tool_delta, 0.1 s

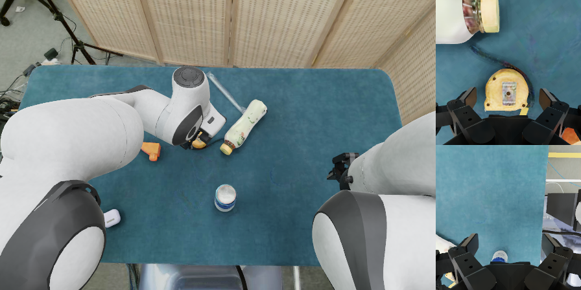R 239 538 95, 2 100 1, -1 1 -100, 85. L -64 814 355, 0 100 -1, -62 -1 -79, 85. Camera 855, 0 93 37, 100 0 0

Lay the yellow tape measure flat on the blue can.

L499498511500500500496
